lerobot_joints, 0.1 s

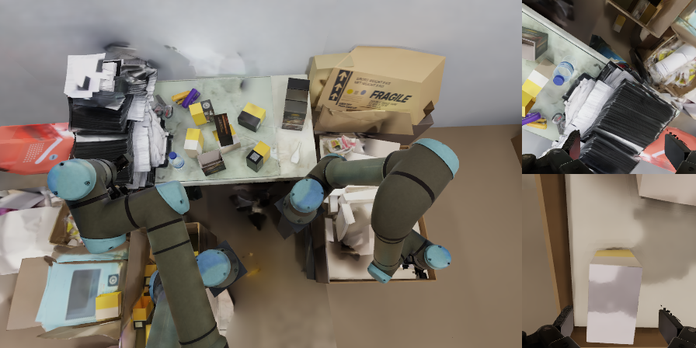R joints -81 -64 129 -166 -80 -43, -466 -465 -30, -15 -20 -97, 80 -60 0, 88. L joints 73 -126 112 -104 -82 -15, 380 272 433, 48 0 -88, -1 100 0, 87. Camera -110 84 1186, 27 -20 -94, -60 -80 0
{"right_j1.pos": -81.2, "right_j2.pos": -63.7, "right_j3.pos": 128.7, "right_j4.pos": -166.4, "right_j5.pos": -80.0, "right_j6.pos": -42.7, "right_grip.pos": 100, "left_j1.pos": 73.0, "left_j2.pos": -125.5, "left_j3.pos": 111.7, "left_j4.pos": -104.2, "left_j5.pos": -82.1, "left_j6.pos": -15.2, "left_grip.pos": 99}

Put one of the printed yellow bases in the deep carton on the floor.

{"right_j1.pos": -82.6, "right_j2.pos": -73.7, "right_j3.pos": 126.7, "right_j4.pos": -154.3, "right_j5.pos": -79.7, "right_j6.pos": -44.0, "right_grip.pos": 100, "left_j1.pos": 73.0, "left_j2.pos": -125.5, "left_j3.pos": 111.7, "left_j4.pos": -104.2, "left_j5.pos": -82.1, "left_j6.pos": -15.2, "left_grip.pos": 100}
